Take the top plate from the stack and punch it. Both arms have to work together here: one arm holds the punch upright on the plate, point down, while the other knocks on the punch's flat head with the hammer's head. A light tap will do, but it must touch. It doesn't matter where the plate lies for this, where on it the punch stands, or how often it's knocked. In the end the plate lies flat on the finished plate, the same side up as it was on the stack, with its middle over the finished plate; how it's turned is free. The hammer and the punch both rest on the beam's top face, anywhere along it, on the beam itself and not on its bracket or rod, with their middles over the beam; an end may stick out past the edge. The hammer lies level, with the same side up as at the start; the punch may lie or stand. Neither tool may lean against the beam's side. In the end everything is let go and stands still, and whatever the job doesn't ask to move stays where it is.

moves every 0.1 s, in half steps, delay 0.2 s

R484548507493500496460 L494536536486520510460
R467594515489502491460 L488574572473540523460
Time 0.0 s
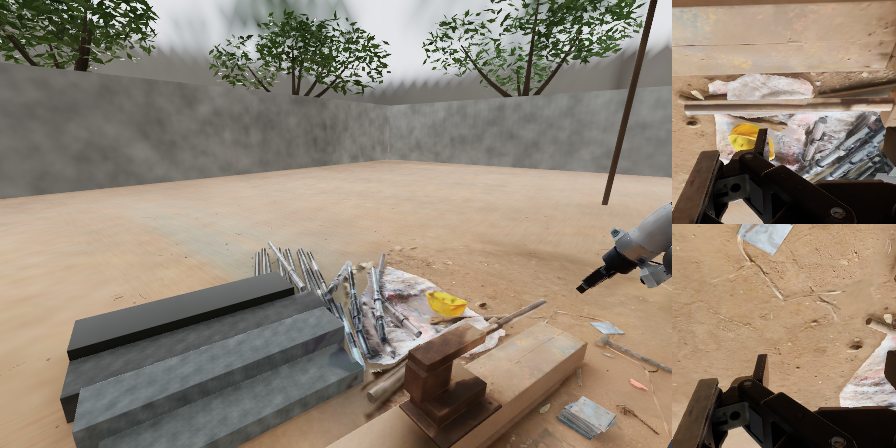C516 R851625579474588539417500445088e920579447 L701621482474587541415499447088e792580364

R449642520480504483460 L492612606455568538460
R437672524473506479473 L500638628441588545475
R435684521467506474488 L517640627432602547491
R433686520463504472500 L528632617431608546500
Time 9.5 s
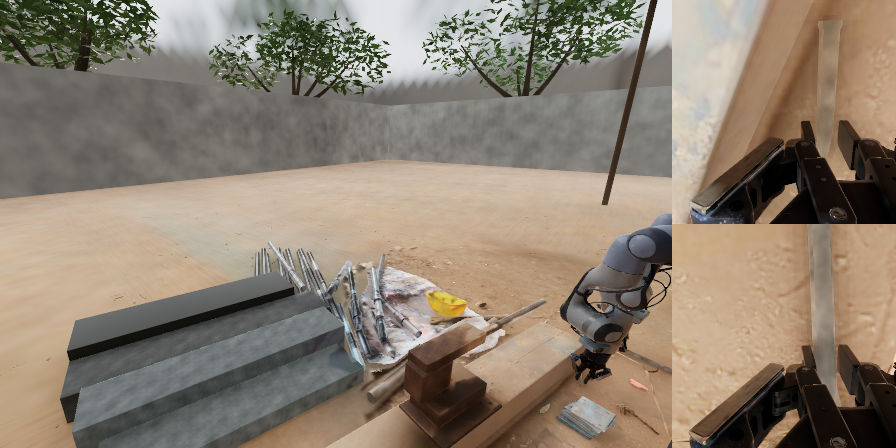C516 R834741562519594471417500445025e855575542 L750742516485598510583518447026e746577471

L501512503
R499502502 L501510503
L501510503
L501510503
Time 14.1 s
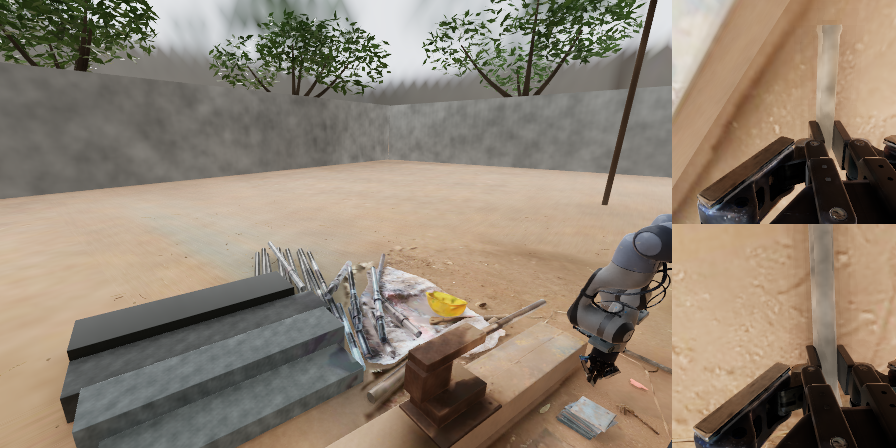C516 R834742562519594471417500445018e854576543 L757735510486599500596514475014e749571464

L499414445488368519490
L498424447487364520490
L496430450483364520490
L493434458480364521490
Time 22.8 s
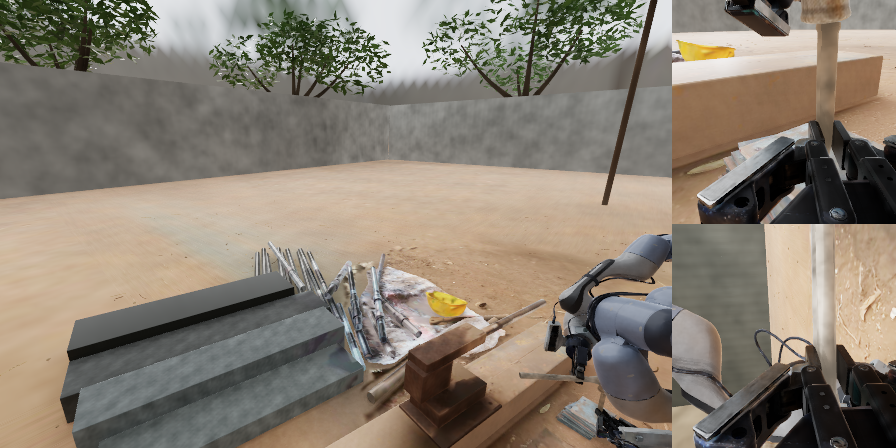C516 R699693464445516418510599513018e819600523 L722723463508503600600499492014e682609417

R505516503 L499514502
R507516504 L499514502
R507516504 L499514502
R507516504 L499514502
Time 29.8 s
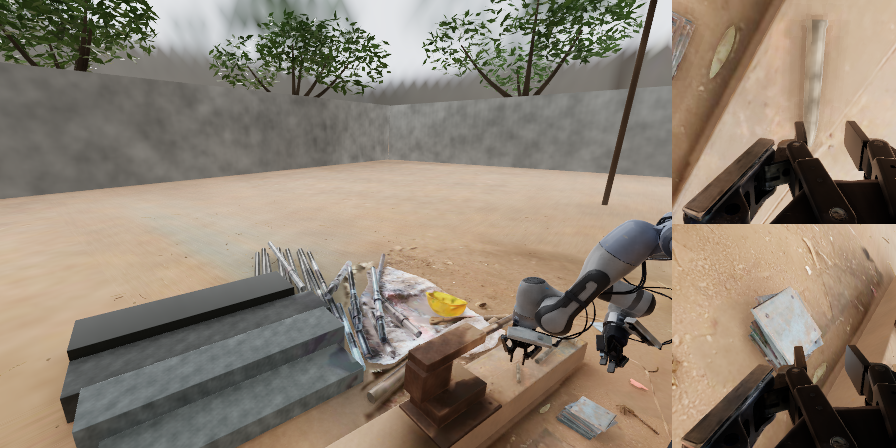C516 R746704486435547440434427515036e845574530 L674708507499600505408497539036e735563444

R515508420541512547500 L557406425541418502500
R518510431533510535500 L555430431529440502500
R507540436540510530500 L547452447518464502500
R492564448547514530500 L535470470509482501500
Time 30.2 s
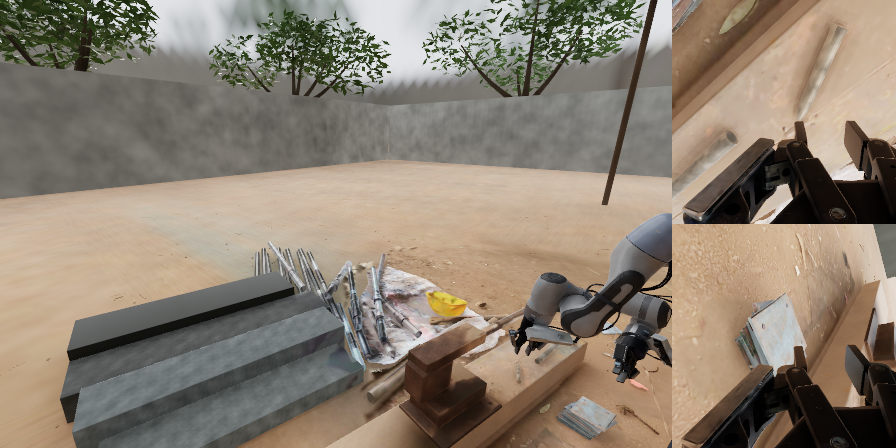C516 R748706476424542450452412501036e841575527 L677697501494597522400493504036e743557433

R479584466538512522500 L522484488504492500500
R475598472520510513500 L516492493
R468586491506508506500 L515496495
R462568507500510504500 L512494496
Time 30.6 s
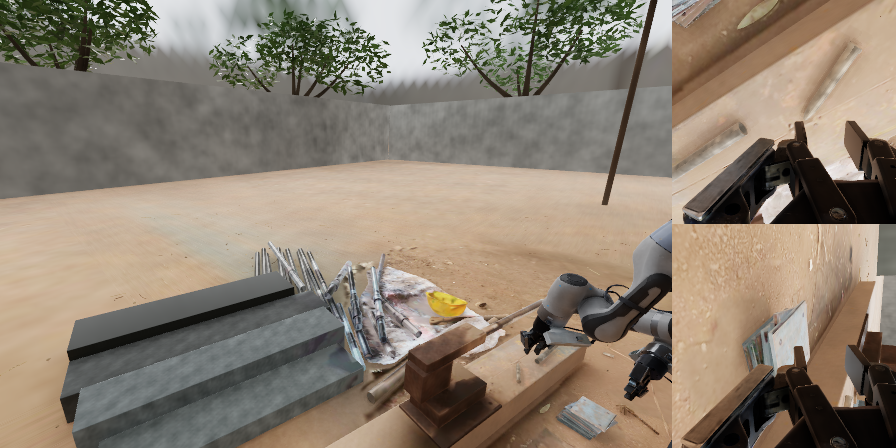C516 R748719466419542460462409482036e831583524 L680694498493597525400493498036e749555426

R464550513498512503500 L512494496
R466532509498510503500 L508492498
R472518504498508503500 L506492499
R474506500496508502500e487518501 L503496499
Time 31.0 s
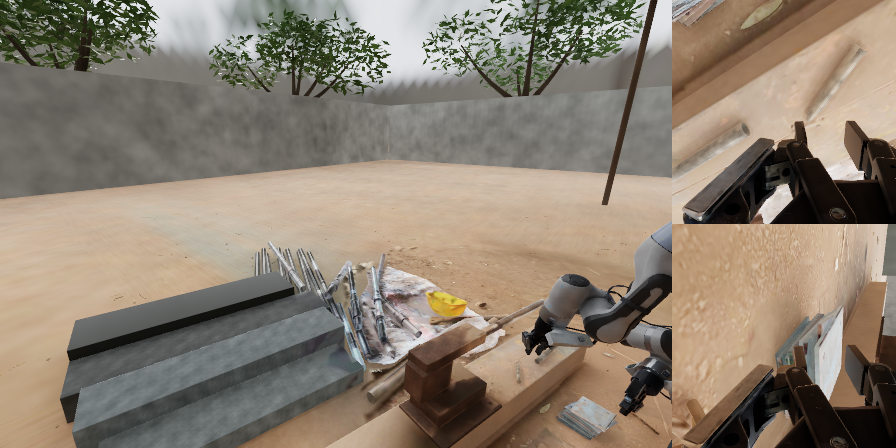C516 R744729466418542462462409481036e824592525 L682694497493597525400493497036e750555425

R478498501496506502500e494510501
R483494504496506502500
R488490504496506502500
R493486503496506502500
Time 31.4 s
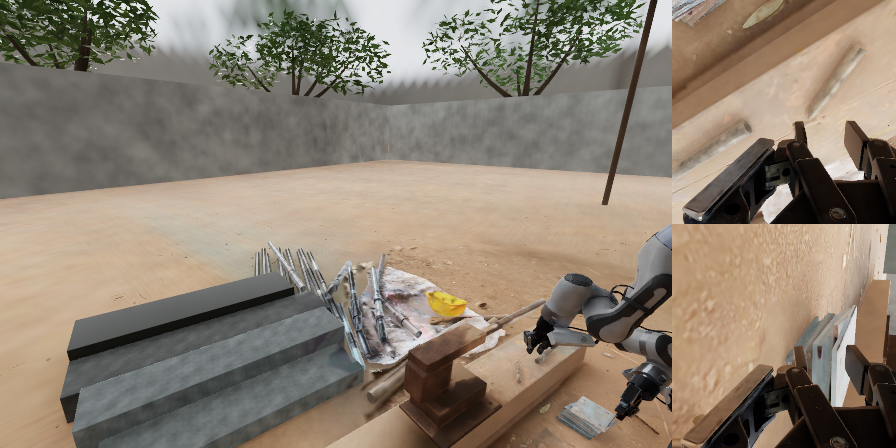C516 R742732466418542462462409481036e822596526 L682693497492596525400493497036e751554424

R495484504496506502500
R495484504496506502500
R495484504496506502500
R497484505496506502500
R497486505497506501500
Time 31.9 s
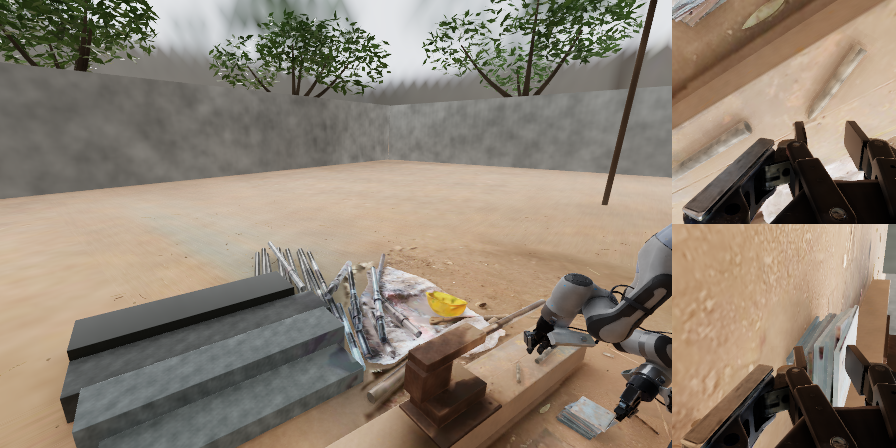C516 R741732466417542462463409481036e821597526 L682693497492596525400493497036e751554424

R500488504
R503490502
R503490502
R505492503
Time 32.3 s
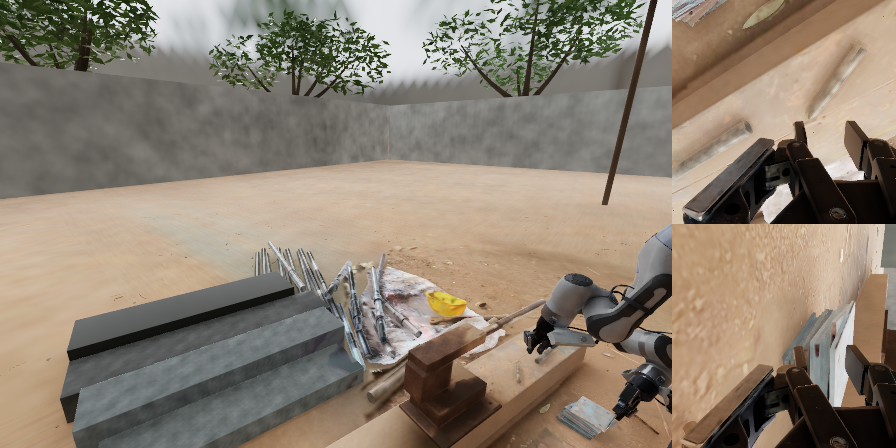C516 R740732466416541464463409483036e821597526 L682693497492596525400493497036e751554424

R505492503
R505492503
R503494502
R503496502
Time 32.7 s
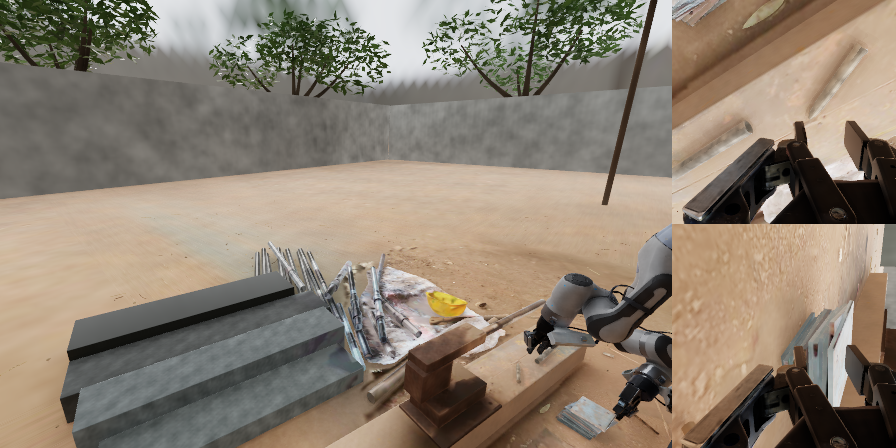C516 R740731466416541464463409483036e822596525 L682693497492596525400493497036e751554424

L496500502
L496498502
L496498502
R497504501
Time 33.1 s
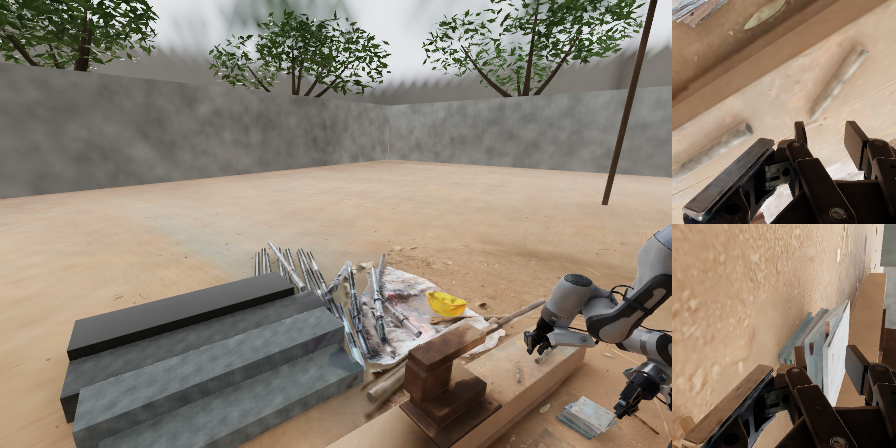C516 R741730466416541464463409483036e822595525 L682693497492597525400493497036e750554425

R497504501
R497504501
R497504501
R497504501
R497504501
R485504498
R470506495
R463506491
R462510485
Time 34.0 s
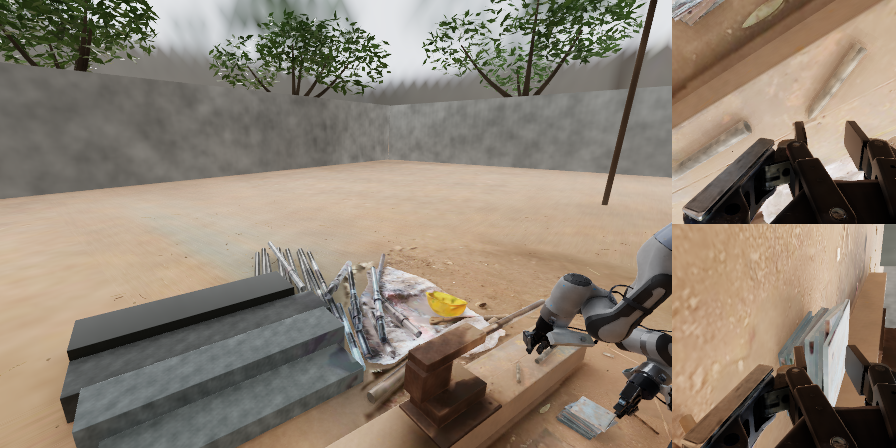C516 R739730467416540464463408484036e822595525 L682693497492596525400493497036e750555425

R470514481
R479520480
R487522483e488524504
R492522486e490522508
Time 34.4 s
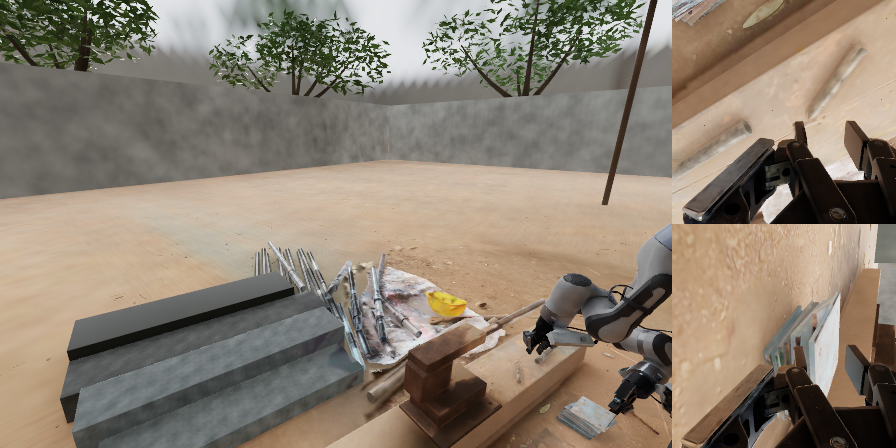C516 R736728466415539465465408484036e822596525 L682693497492597525400493497036e750555425

R494520487
R495518490
R495516490
R495514492
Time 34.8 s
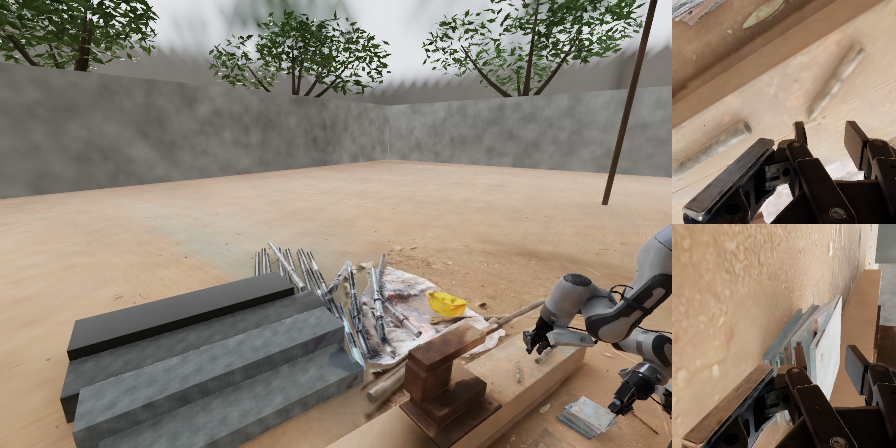C516 R735730465416540464464408484036e821597524 L682693497492597525400493497036e750555425

R496510495501500498464
R498506499500500500464
R501502503502500501464
R502500504502500501479
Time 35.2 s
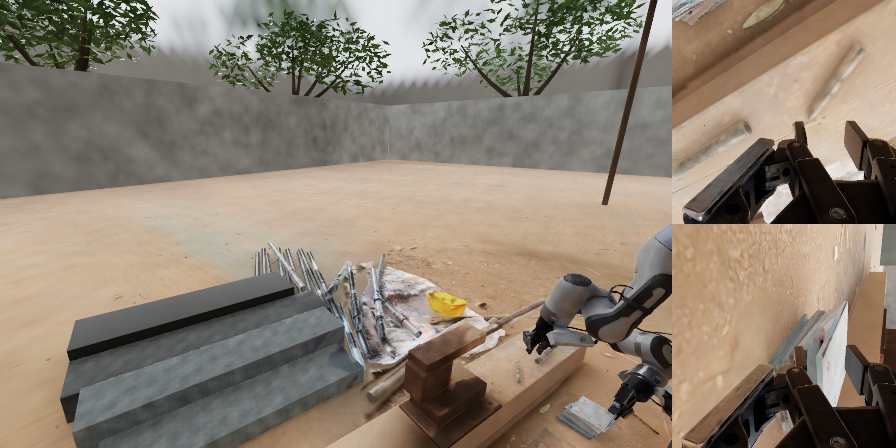C516 R734731464416541464462409484021e820598525 L682693497492597525400493497036e750555425

R502498504500500500486
R502500504500500500487
R502500504500500500487
R502500504
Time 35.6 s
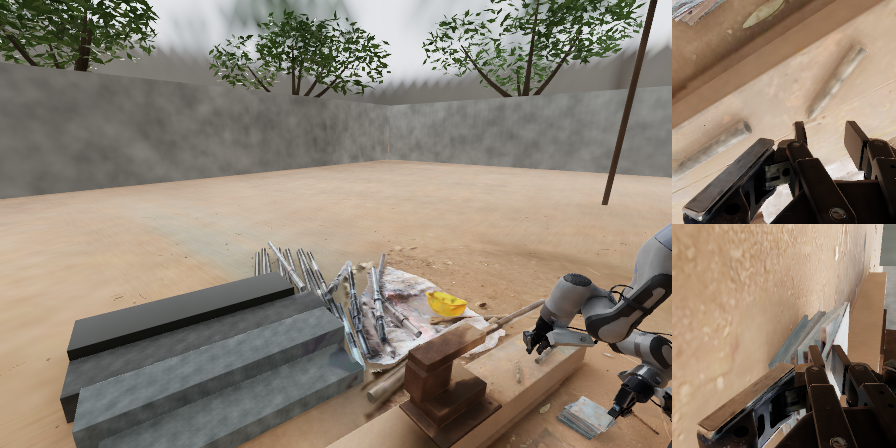C516 R734731464416541464463409484014e821598526 L682693497492597525400493497036e750555425

R502500504
R502500504
R502500504
R502468504
R502436504
R510390514
R521352523
R560360562503500499490
R604384598501500498493
R636420626501502506494e619370476
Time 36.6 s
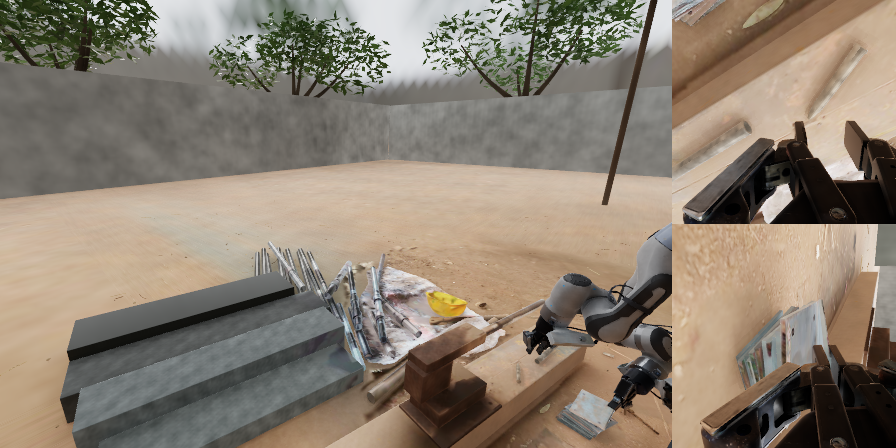C516 R734718467416540463463409484006e827590527 L682693497492597525400493497036e750555425

R650442634500500512494e610396486
R646450632498502522494
R639452625495502530494
R630450620497502536494
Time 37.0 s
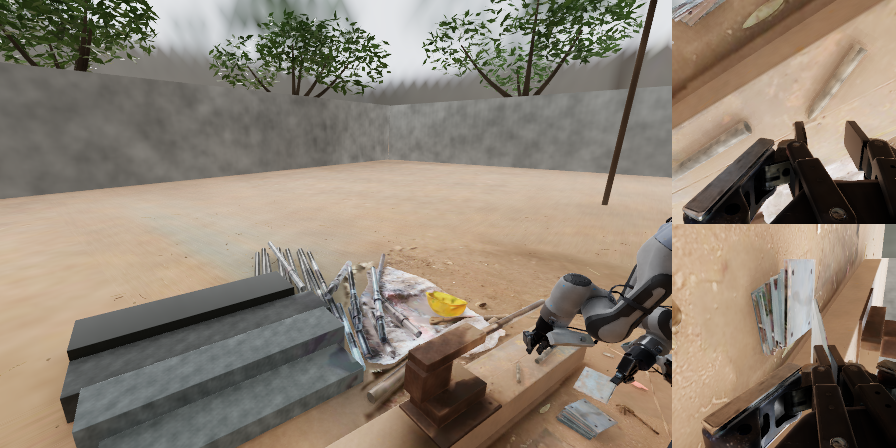C516 R754714489415542467462409482006e841577530 L682693497492597525400493497036e750555425

R626450619497502538494
R622450622503500540494
R619452622506500539494
R617456623508498536494
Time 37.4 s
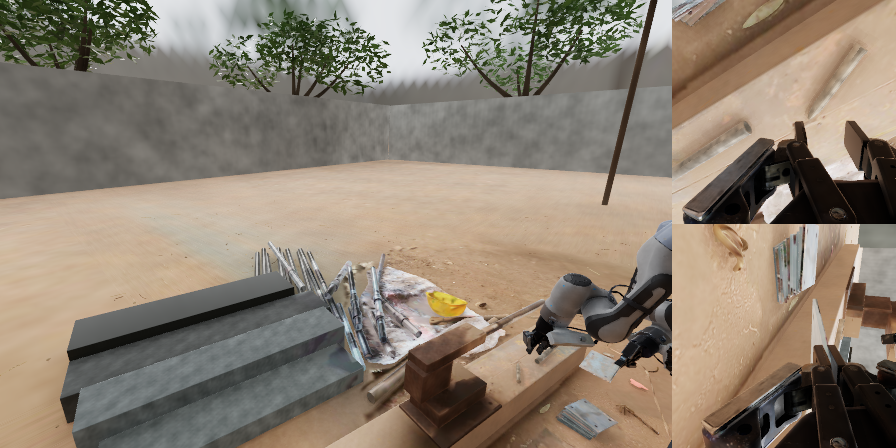C516 R776712510410530469475405482006e852575539 L682693497492597525400493497036e750555425

R615462622509496531494
R616466620510494525494
R612468622511490521494
R610468626510488514494
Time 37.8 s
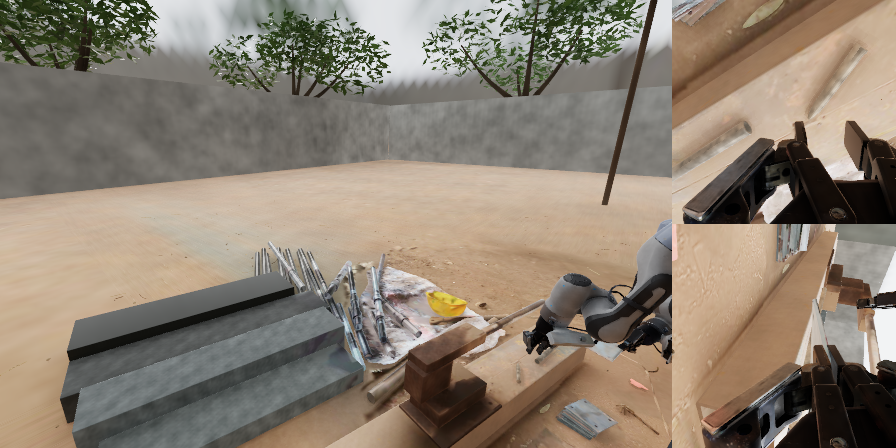C516 R796711531407521471486404476006e864577549 L682693497492597525400493497036e750555425

R609470627509486508494
R609470627504486500494
R609468627501486494494
R611468629496486488494
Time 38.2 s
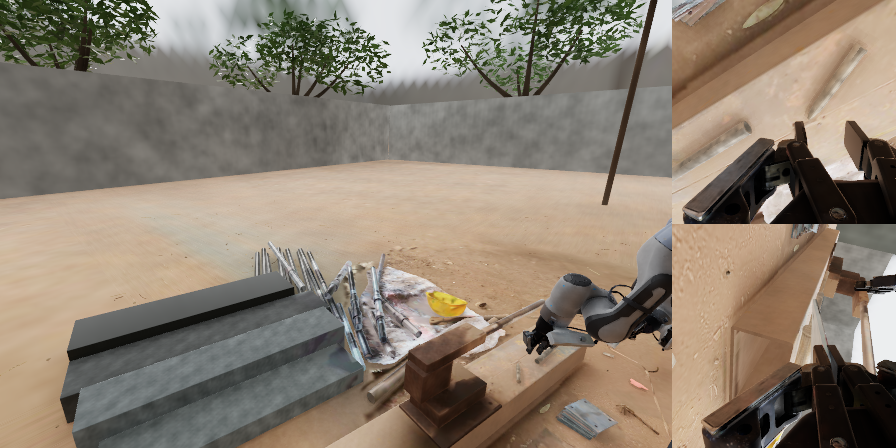C516 R816711552407522470488406468006e875577553 L682693497492597525400493497036e750555425

R612466630493486484494
R614464631488488481494
R614464631487488480494
R616466632483490478494
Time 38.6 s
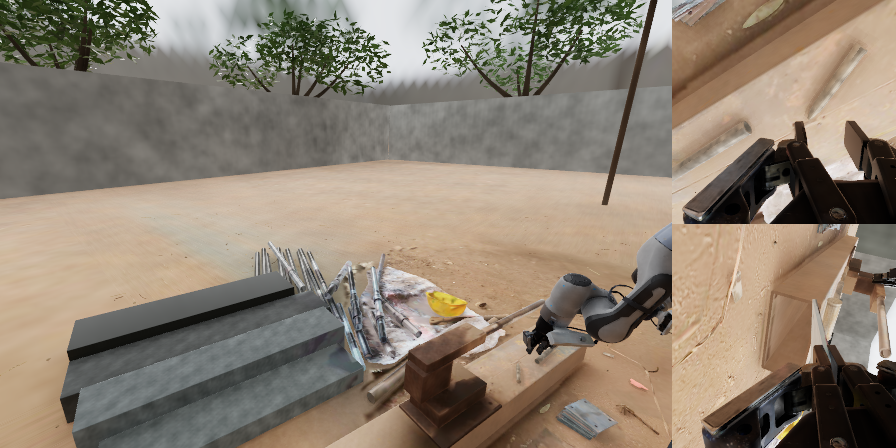C516 R835711573411532468479408466006e882577555 L682693497492597525400493497036e750555425

R617470630481490478494
R614490626482490484494
R612508622483490489494
R579548588484490495494
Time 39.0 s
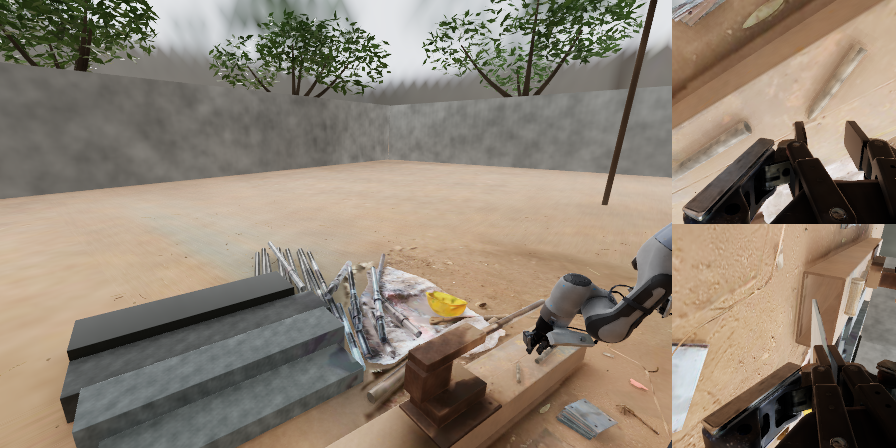C516 R854709594416542466468411469006e886581558 L682693497492597525400493497036e750555425

R550580552485490498494
R517566518486490500494
R496534500487488501494
R482496498492488505494
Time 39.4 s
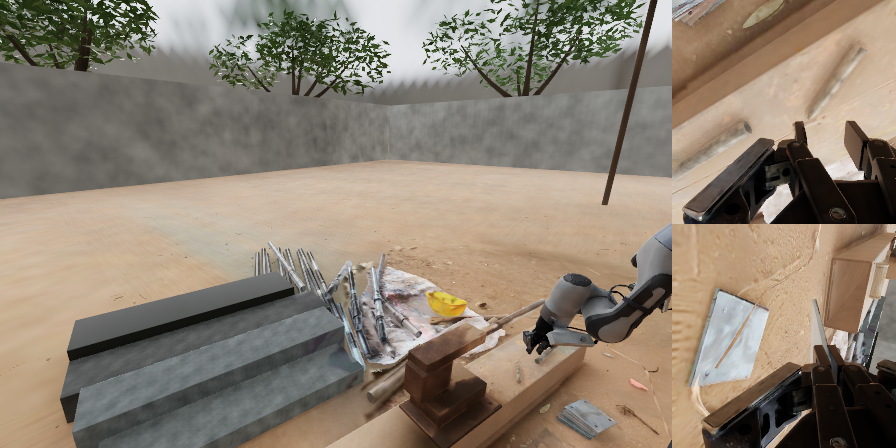C516 R867720605417544465464411472006e890591566 L682693497492597525400493497036e750555425

R482468503495490504494
R485456505497492505494
R486454503497492505494
R491462499496494502494
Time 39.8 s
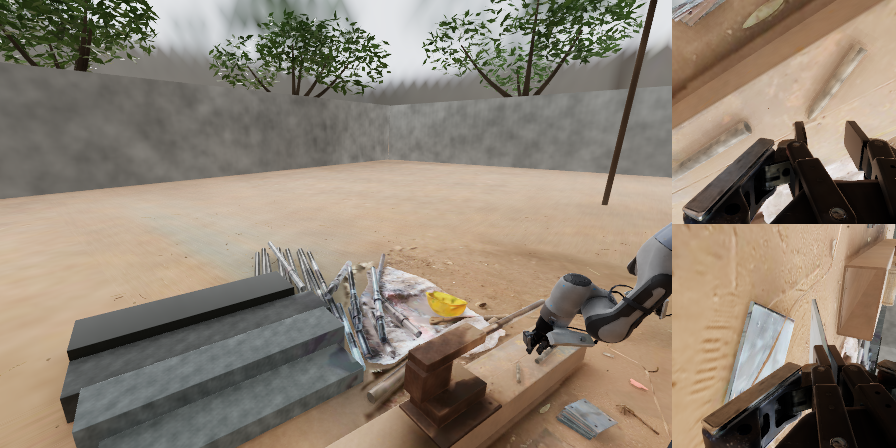C516 R866724605418543463465410474006e890597569 L682693497492597525400493497036e750555425

R496474495496496500494
R498488492
R498498492
R498504492
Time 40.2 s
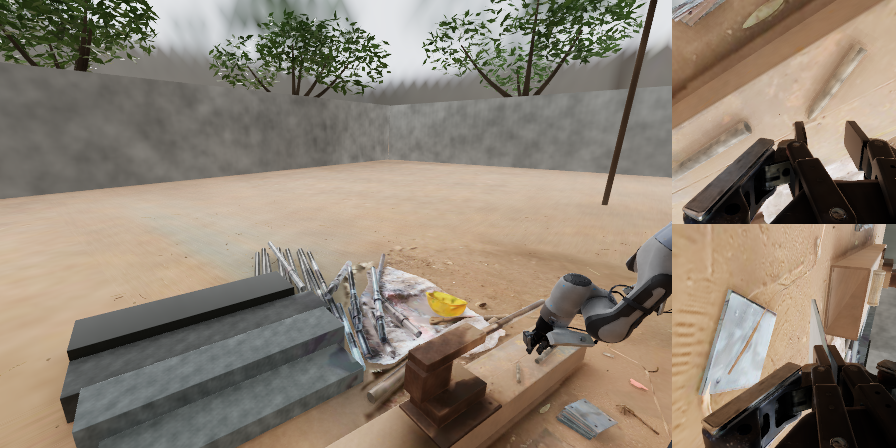C516 R865719606418541460468409473006e890596569 L682693497492597525400493497036e750555425

R500506493
R501506494
R502504497
hold
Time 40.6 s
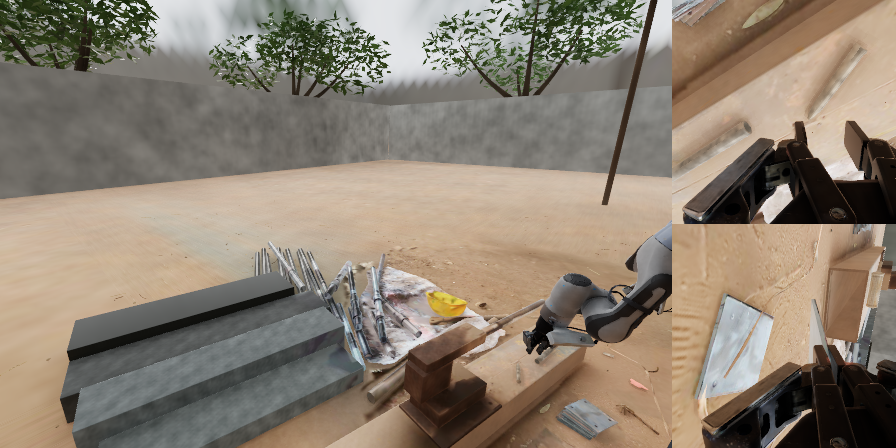C516 R865719605418541459467409474006e889595568 L682693497492597525400493497036e750555425

hold
R500502504
R500502504
R500502504
R500502504
R500502504
R500502504
R500502504
R500526504
R499550506
R497564505
R496572507
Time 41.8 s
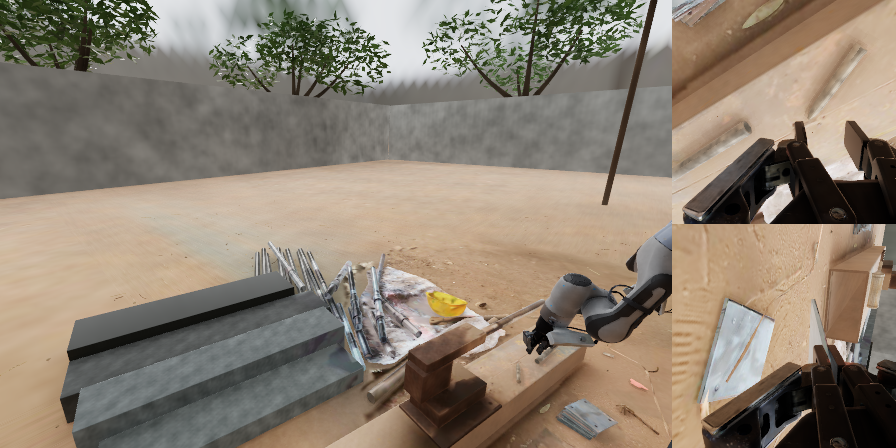C516 R865720605418542460466409475006e889596569 L682693497492597525400493497036e750555425

R495564508
R494554513
R495540516504504505494
R496532518504506505494
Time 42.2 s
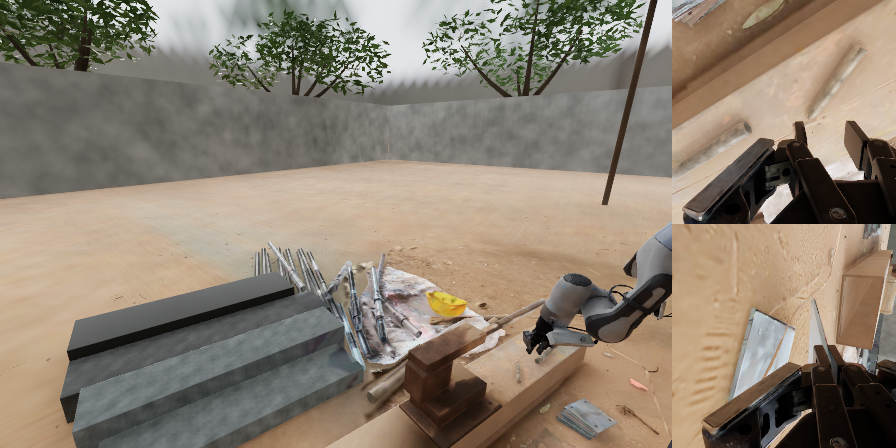C516 R865728604420542458465409475006e889601571 L682693497492597525400493497036e750555425

R497522517504506505494
R495518516504506505494
R494520513504504505514
R493524512504504505508
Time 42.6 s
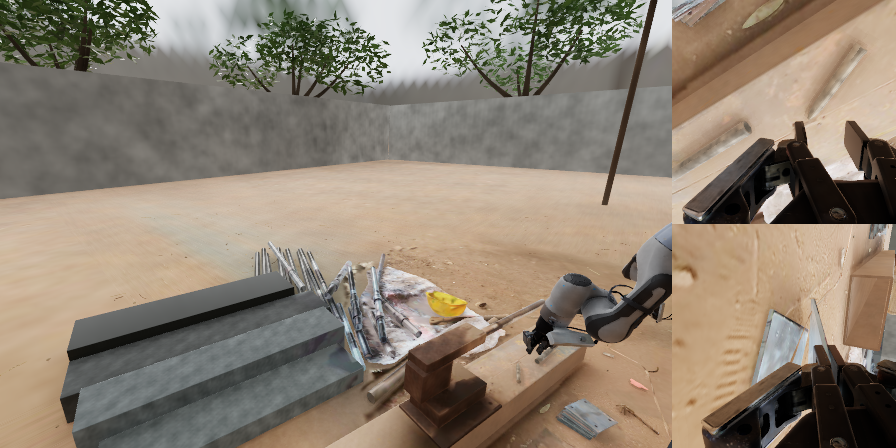C516 R865731604420543458465410475006e889603573 L682693497492597525400493497036e750555425

R492528509504504505508
R492534509504504505500
R502532515504506505500
R512530522504506505500
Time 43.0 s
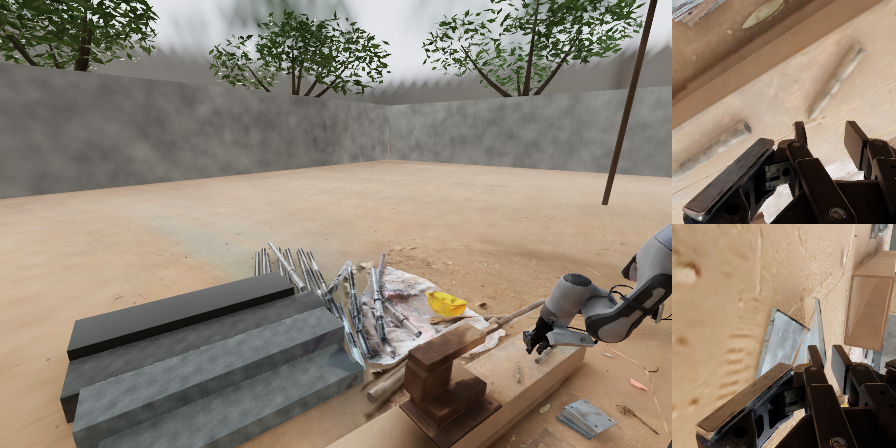C516 R865732604420542458465410475014e889604573 L682693497492597525400493497036e750555425

R526524533504506505506
R537516540504504505506
R540486542501504506526
R539458536501502506521
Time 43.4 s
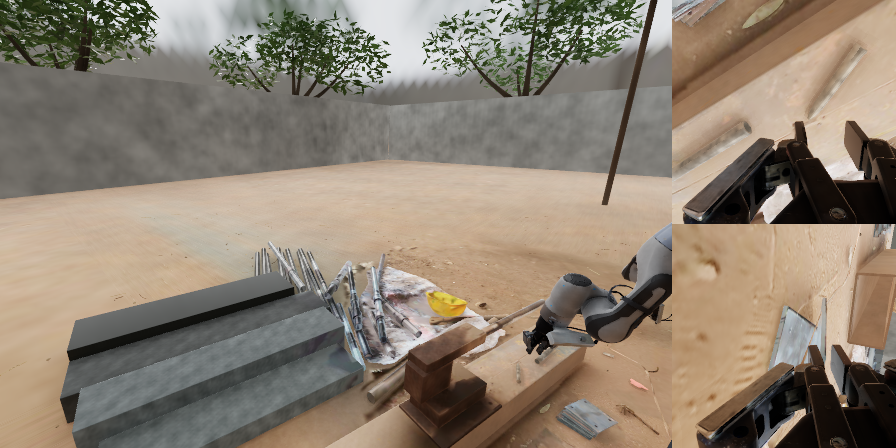C516 R867734607419543459465410474020e890606573 L682693497492597525400493497036e750554425

R539426529498502503519
R536404522497500501508e527450477
R531376515e522424464
R526354512
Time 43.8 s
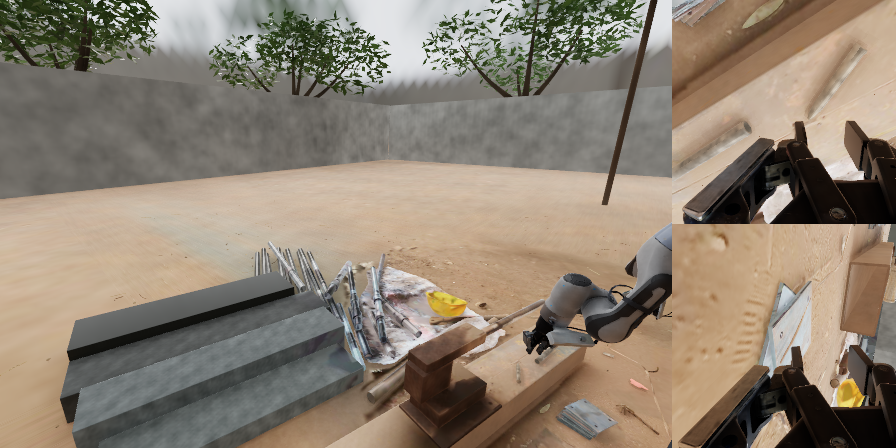C516 R873723613418541461467409473040e894602572 L682693497492597525400493497036e750554425

R517390503
R510438492
R503484483
R502512478494500499500
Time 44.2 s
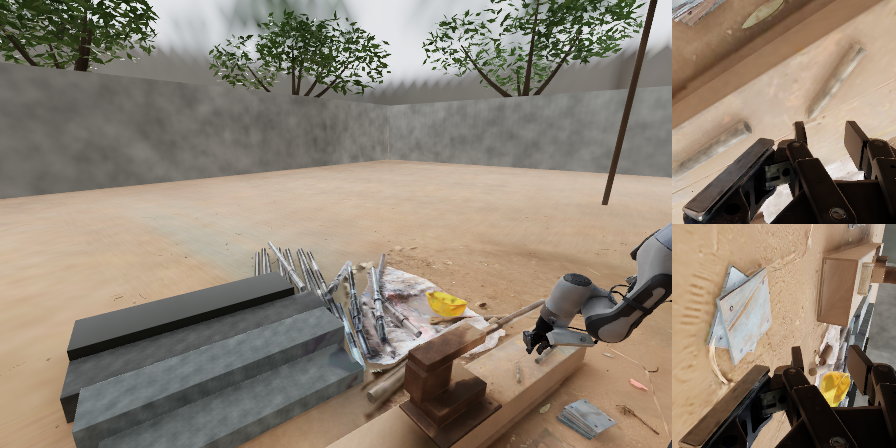C516 R875705617418542462467410472040e895594568 L682693497492597525400493497036e750554425

R503522481494500499500
R503520483
R504518490
R504514498
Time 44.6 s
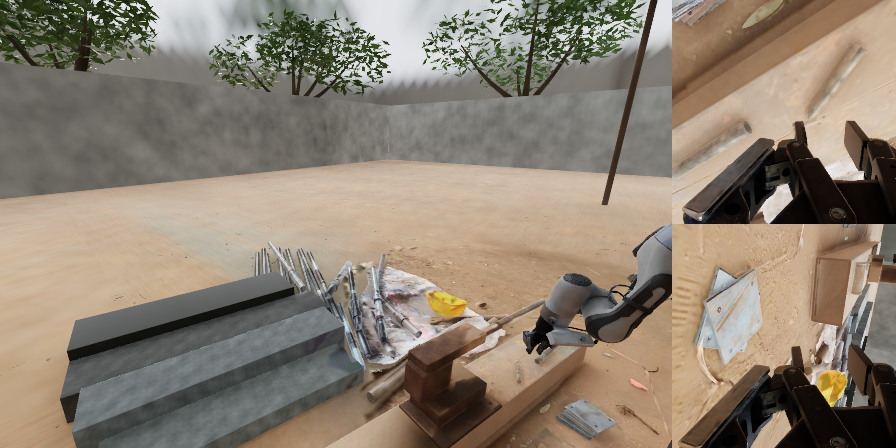C516 R875705614418541461467409474040e895592566 L682693497492597525400493497036e750554425

R502510504
R503506507
R503502507
R501500506
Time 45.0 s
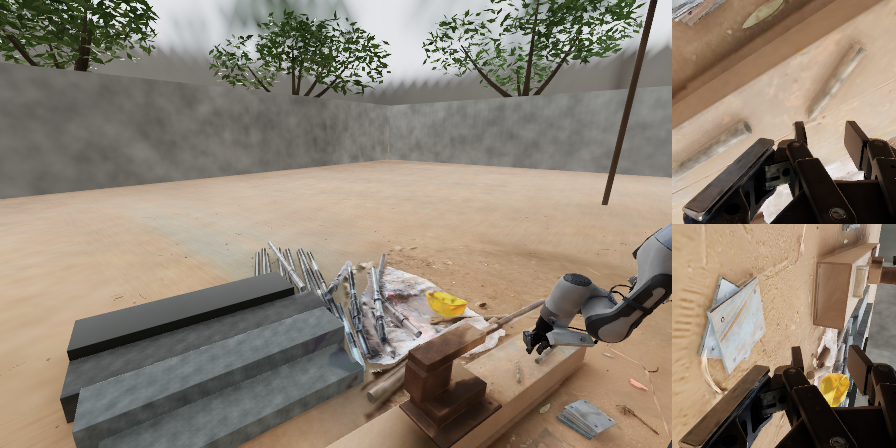C516 R875707613418541460467409475040e895593567 L682693497492597525400493497036e750554425

R501498506
R501498506
R501498503
hold
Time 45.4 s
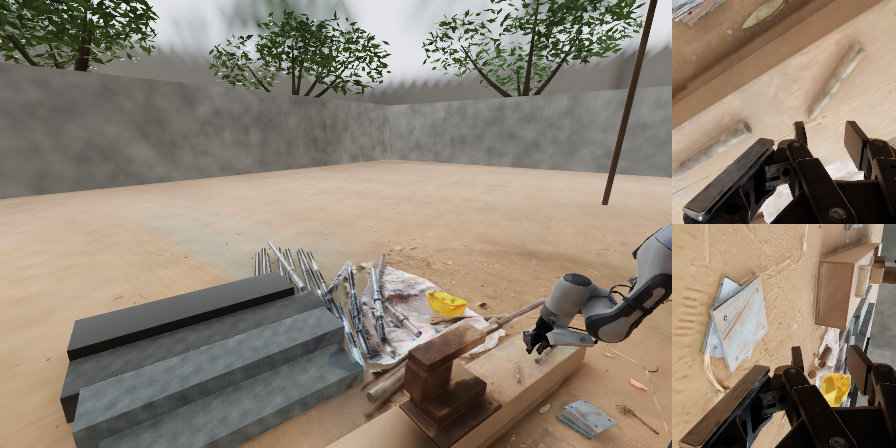C516 R875707614418542461467409474040e895593567 L682693497492597525400493497036e750554425

hold
hold
hold
hold
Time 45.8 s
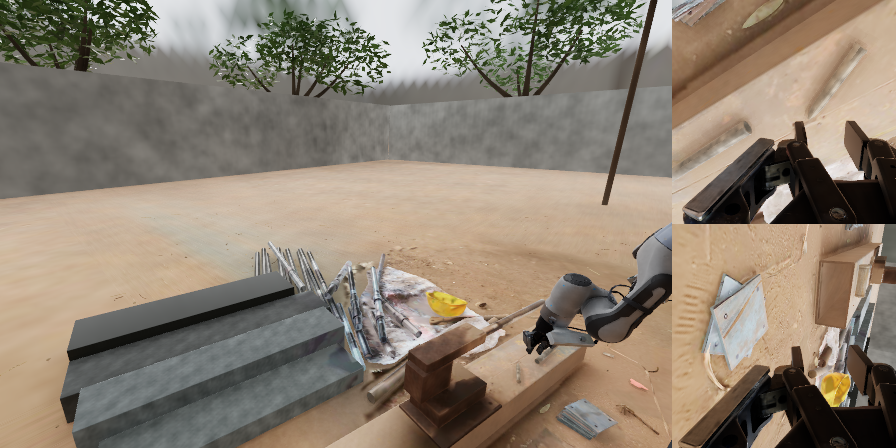C516 R876707614418542461467409474040e896593567 L682693497492597525400493497036e750554425

hold
hold
hold
hold
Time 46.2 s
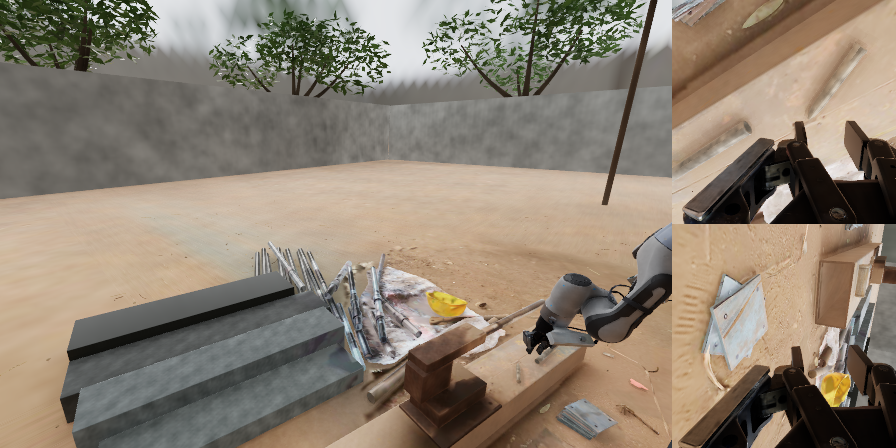C516 R876707614418542461466409474040e895593567 L682693497492597525400493497036e750554425

hold
hold
hold
hold
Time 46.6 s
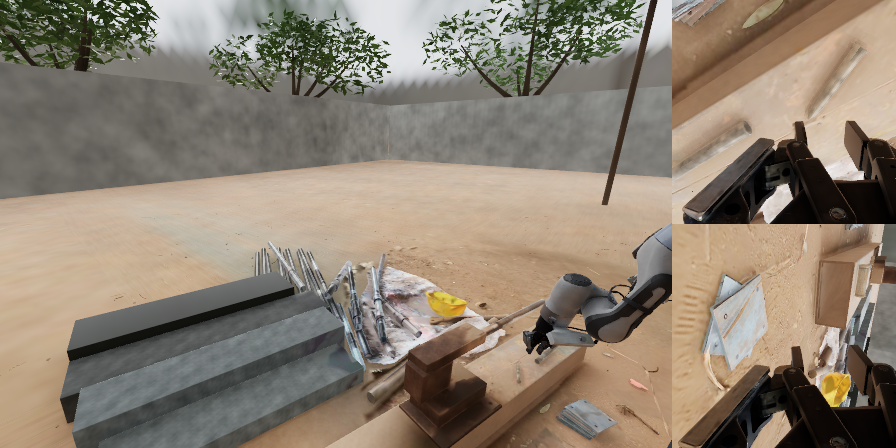C516 R876707614418542461466409474040e895593567 L682693497492597525400493497036e750554425

hold
hold
hold
hold
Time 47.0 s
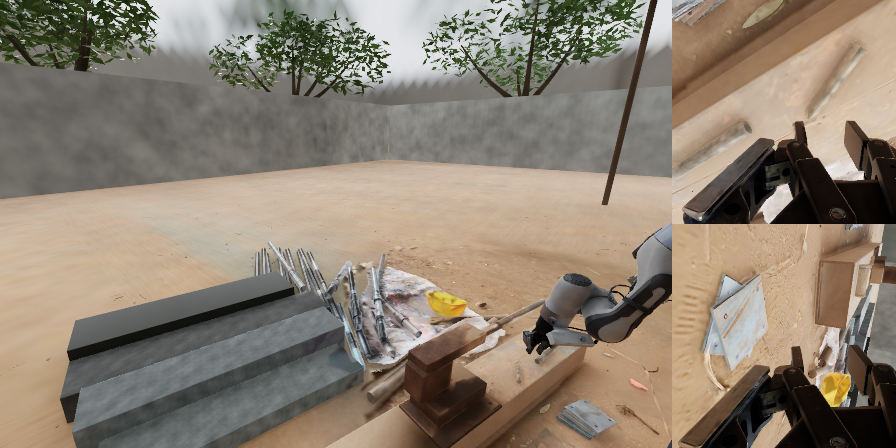C516 R876707614418542461466409474040e895593567 L682693497492597525400493497036e750554425

done
